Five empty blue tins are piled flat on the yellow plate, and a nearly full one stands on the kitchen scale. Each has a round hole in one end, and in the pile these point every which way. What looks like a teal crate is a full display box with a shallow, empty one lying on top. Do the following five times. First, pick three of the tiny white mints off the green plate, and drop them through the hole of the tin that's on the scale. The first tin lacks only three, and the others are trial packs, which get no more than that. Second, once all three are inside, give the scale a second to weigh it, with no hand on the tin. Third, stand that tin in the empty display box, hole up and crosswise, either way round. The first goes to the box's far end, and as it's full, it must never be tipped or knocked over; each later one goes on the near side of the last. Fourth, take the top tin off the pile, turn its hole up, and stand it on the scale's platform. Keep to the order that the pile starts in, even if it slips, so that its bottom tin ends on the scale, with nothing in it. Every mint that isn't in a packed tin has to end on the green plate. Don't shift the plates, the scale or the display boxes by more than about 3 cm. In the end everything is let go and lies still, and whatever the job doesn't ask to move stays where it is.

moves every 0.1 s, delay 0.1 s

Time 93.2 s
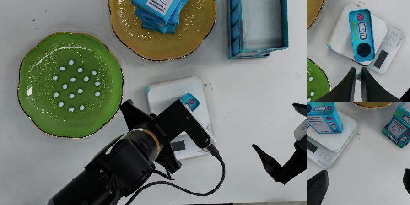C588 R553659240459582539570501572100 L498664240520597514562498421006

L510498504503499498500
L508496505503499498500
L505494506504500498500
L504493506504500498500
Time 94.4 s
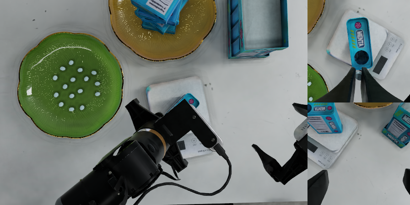C588 R553659240459582539570501572100 L501664241521596516562500422006

L500498500
hold
hold
hold
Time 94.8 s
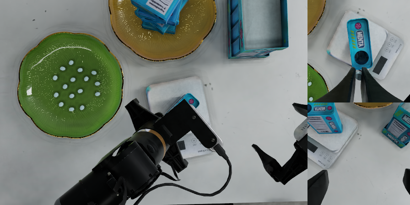C588 R553659240459582539570501572100 L501664241522596517562500422006

hold
L505503502
L511506505
L514510506
L513516506
L508514504
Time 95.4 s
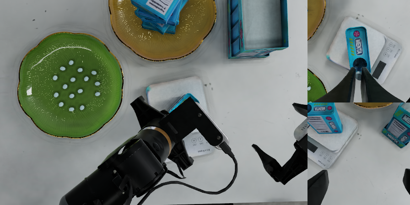C588 R553659240459582539570501572100 L505665243523596518562500422006

L504510502
L502507500499500501513
L501506500499500501513
L500506500499500501508
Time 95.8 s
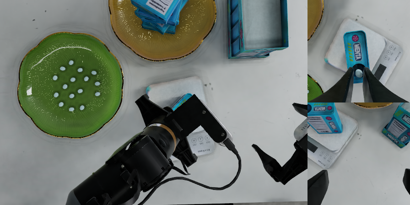C588 R553659240459582539570501572100 L505666243523596518562500422018

L500505500
L500503500
hold
hold
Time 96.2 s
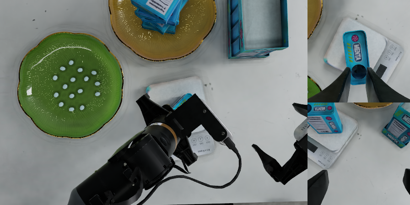C588 R553659240459582539570501572100 L505667243522596517562500422019

L490494504
L480488508499500501500
L468489511498500503500
L459491513497499504500
L458494511496499504500
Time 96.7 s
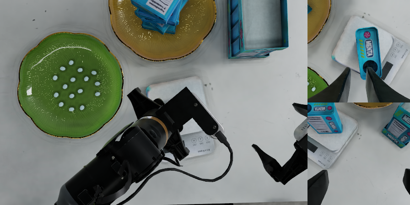C588 R553659240459582539570501572100 L498664247520596517563500422019

L456501510495499504500
L456506509494499505500
L457508509494499505500
L457511509494500505500
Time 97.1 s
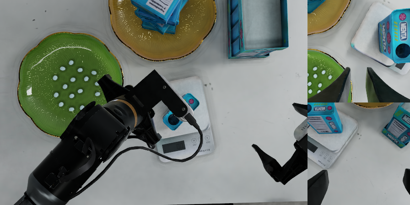C588 R553659240459582539570501572100 L483666253515598513565500424019

L457513509495500504500
L458513508495499504500
L460515508495499504500
L461516509495499504500
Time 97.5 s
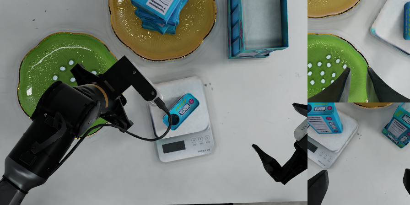C588 R553659240459582539570501572100 L471670257511599510566500425019

L463518509495499504500
L464523509494499504500
L464527509494499504500
L465528509495499504500
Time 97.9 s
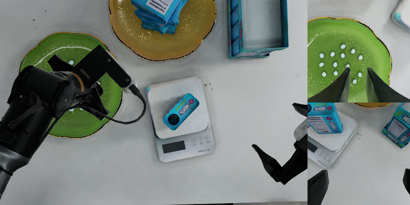C588 R553659240459582539570501572100 L458677261507600505567499426019

L469530508495499504500
L474528506496500503500
L478526504497500503500
L482522503497500502500
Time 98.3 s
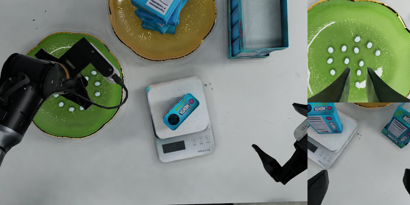C588 R553659240459582539570501572100 L450685264504600502568499427019

L485517501497500502500
L489515499
L491514498
L493513497
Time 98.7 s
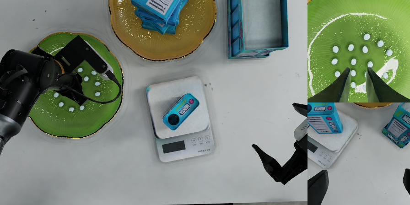C588 R553659240459582539570501572100 L448689265503600501568498427019

L494512497
L494512497
L494512497
L493512497
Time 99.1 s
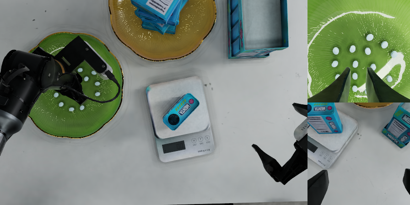C588 R553659240459582539570501572100 L447692265503600501568499427019

L494509496
L496506496
L497504495
L497503495
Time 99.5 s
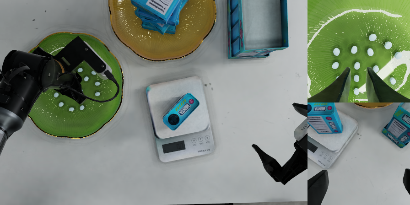C588 R553659240459582539570501572100 L447693265503600500568498427019

L497503495
L497503495
L497502496
L498501497
L499501498
hold
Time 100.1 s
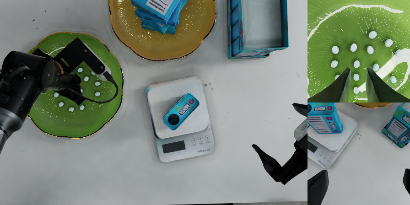C588 R553659240459582539570501572100 L446694264502600500568498427019

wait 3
L499508502500499501500
L498516504
L499519503
L499519503
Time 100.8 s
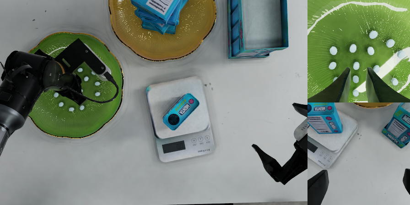C588 R553659240459582539570501572100 L446698264502600498568497427019

L499514503
L500510503
L500506503
L500503502
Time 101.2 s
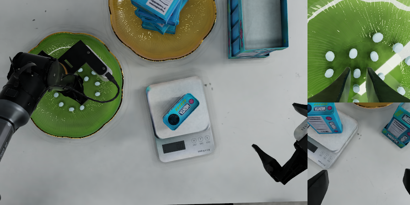C588 R553659240459582539570501572100 L445701264502600498568498427019

L500501502501499500487
L500502502501499500487
L500502502500500500495
L500501502
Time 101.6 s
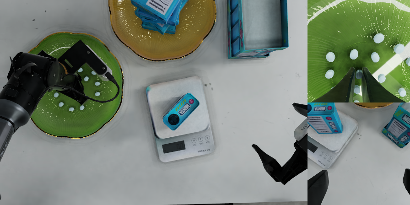C588 R553659240459582539570501572100 L445701264502600499568498427008

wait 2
L505489499501500499500
L510476497
L524461491503501497500
L538447486505502495500
L547441481506503493500
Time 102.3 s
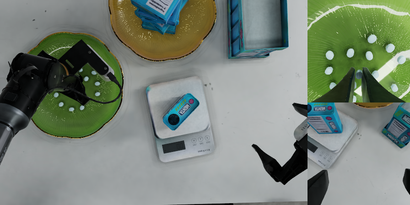C588 R553659240459582539570501572100 L450694263503600501568499427008

L551441478505503492500
L552444477505502492500
L552445476505502492500
L553448475506502492500
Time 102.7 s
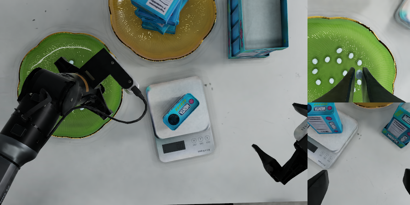C588 R553659240459582539570501572100 L467678258511599508565499424008

L554450473506502492500
L550458475505502493500
L543465478504502494500
L538470481504502495500
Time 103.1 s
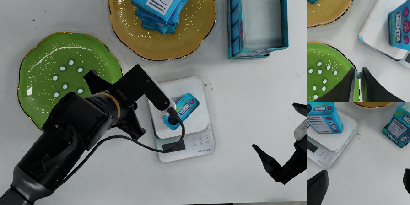C588 R553659240459582539570501572100 L485666251518598512563498423008

L525477486504501496500
L526486486504501497500
L527493486504501497500
L529494487504502496500
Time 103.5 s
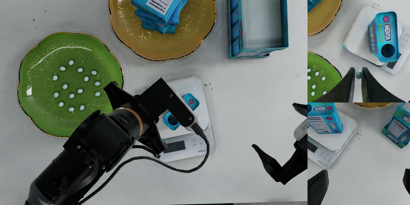C588 R553659240459582539570501572100 L495663246521597515562499422008

L528495490504501496500
L521495493503501497500
L516498496503500497500
L512501498503501498500
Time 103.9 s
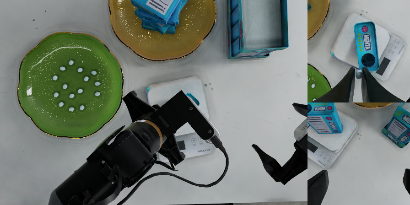C588 R553659240459582539570501572100 L501664244523596516562498421008

L510502498503501498500
L507504497
L506505496
L506505497
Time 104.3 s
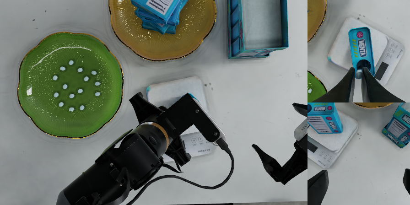C588 R553659240459582539570501572100 L503665243524595517561499421008

L506504497
L505502497
L504500497
L503498498
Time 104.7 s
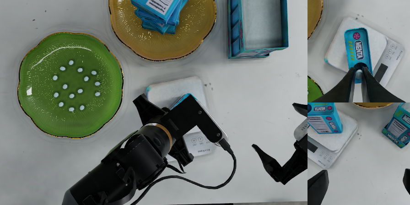C588 R553659240459582539570501572100 L505667243524595517562499421008

L502497498
L501497499
L501497499
L501497499
L501497499
L501497499
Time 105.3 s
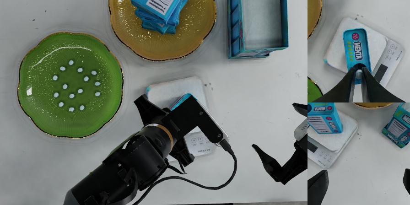C588 R553659240459582539570501572100 L505668243524595518561499421008

L501497499
L500497500
L500498500
L500498500
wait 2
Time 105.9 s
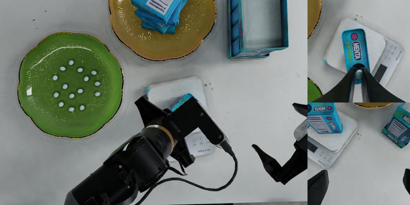C588 R553659240459582539570501572100 L505667243524595518561500421008

hold
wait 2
L500500500500500500512
L500500500500500500512
L500500500500500500507
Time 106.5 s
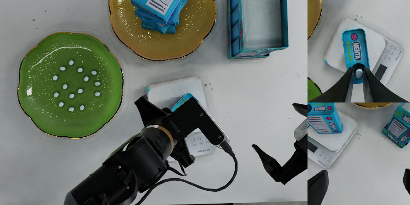C588 R553659240459582539570501572100 L505667243524595518561500421019

hold
hold
hold
L489494504
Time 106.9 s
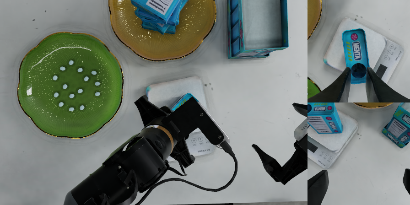C588 R553659240459582539570501572100 L505667243524595518561500421019

L478487508499500501500
L466489511498501503500
L458496512496502505500
L455502511494502506500
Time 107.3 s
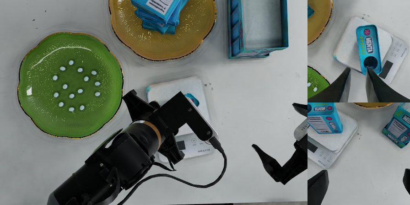C588 R553659240459582539570501572100 L497663246523595519561501421019

L468504506495502505500
L470507505495502505500
L467510506495503505500
L461513508494503506500
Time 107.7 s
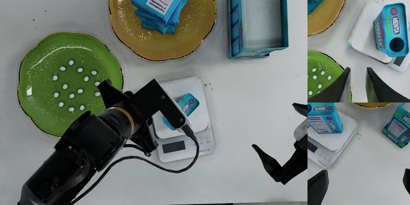C588 R553659240459582539570501572100 L486665249519597515559501420019

L469510506495502505500
L470513505495502505500
L467516506494502505500
L463520507494503506500
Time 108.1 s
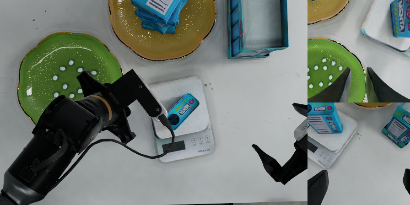C588 R553659240459582539570501572100 L475668253514598511558501418019

L472516504494502504500
L473520504494502504500
L470525505493502505500
L466530506493503506500
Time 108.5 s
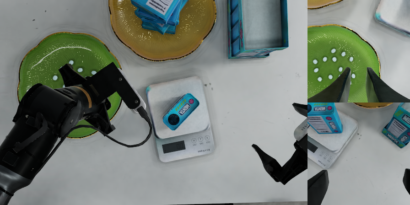C588 R553659240459582539570501572100 L463674255509599506556500417019

L475524505494502504500
L478526505496502504500
L479527506496502504500
L479529506496502504500
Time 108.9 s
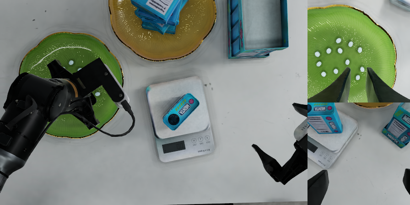C588 R553659240459582539570501572100 L457680256506600503555499416019

L481527505496502504500
L485521503497501503500
L489519502498501502500
L492517501
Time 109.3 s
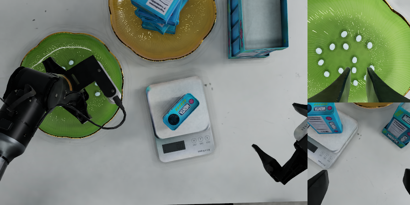C588 R553659240459582539570501572100 L452686258503600501554499416019

L494516500
L495515500
L495515500497501501500
L495515500497500501500
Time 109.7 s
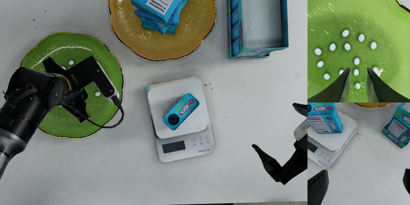C588 R553659240459582539570501572100 L451690258503600501553499415019

L494515499497500501500
L495512498
L496509498
L497507499
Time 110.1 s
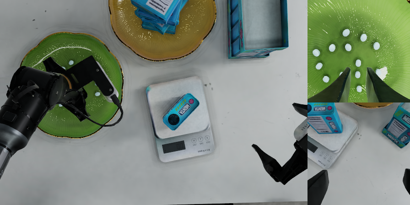C588 R553659240459582539570501572100 L450692258503600500553499416019

L497506498
L498505498
L499502499
hold
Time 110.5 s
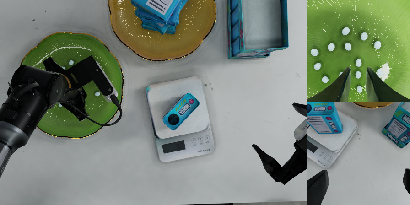C588 R553659240459582539570501572100 L450693258502600499553498415019

hold
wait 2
L502508500
L502516501
L502520501
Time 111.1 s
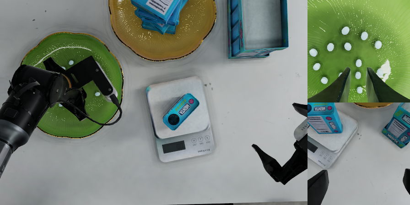C588 R553659240459582539570501572100 L449697258502600498553497416019

L502519501
L502514501
L502510501
L502505501
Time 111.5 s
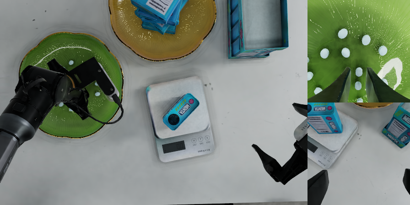C588 R553659240459582539570501572100 L449701258502600498554497416019

L502502500
L502501500501501500487
L502501500501501500487
hold
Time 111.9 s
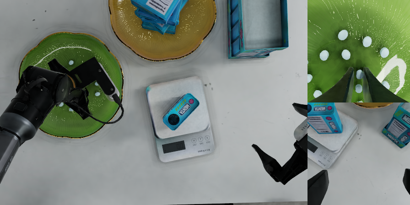C588 R553659240459582539570501572100 L449701258502600498554498416008

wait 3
L505489498
L509477497501500499500
L521462493502499497500
L531449491503497495500
